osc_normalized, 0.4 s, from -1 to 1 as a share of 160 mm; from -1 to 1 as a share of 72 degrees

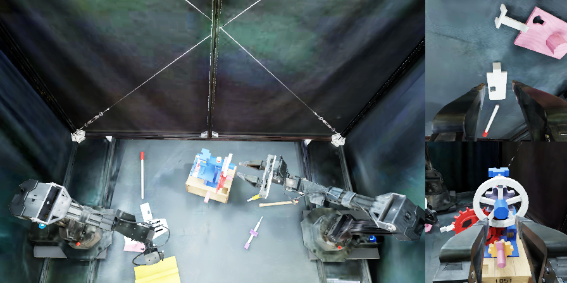R 179 -109 252, 28 96 1, 96 -28 0, 31. L 16 228 55, 24 9 -97, -35 94 0, 33. Camera -214 21 1231, 45 -3 -89, 0 -100 3

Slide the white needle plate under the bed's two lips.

[0.000, 0.000, 0.000, 0.000, 0.000, 0.000, -0.09, 0.040, 0.007, -0.146, 0.000, 0.003, 0.014, -0.06]
